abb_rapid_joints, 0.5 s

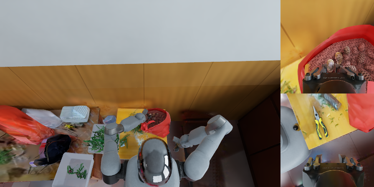R joints 20 48 -129 105 73 -14 11, 273 -259 118, 8 15 -98, 90 -43 0, 48. L joints 14 -75 65 -51 -78 20 -9, 636 -33 124, 50 -36 -79, -58 -81 0, 21. Camera -115 40 1658, 56 2 -83, -1 -100 -3
T_ROB_R: MoveAbsJ [20.1,47.7,-128.7,104.6,73.5,-14.1,10.7], vmax, fine, tool0;
T_ROB_R: g_MoveTo 48.4;
T_ROB_L: MoveAbsJ [13.8,-74.9,64.9,-50.6,-77.9,20.2,-9.1], vmax, fine, tool0;
T_ROB_L: g_MoveTo 21.2;

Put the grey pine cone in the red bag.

T_ROB_R: g_MoveTo 48.0;
T_ROB_L: MoveAbsJ [14.3,-76.7,65.3,-47.1,-77.5,19.3,-7.6], vmax, fine, tool0;
T_ROB_L: g_MoveTo 0.0;
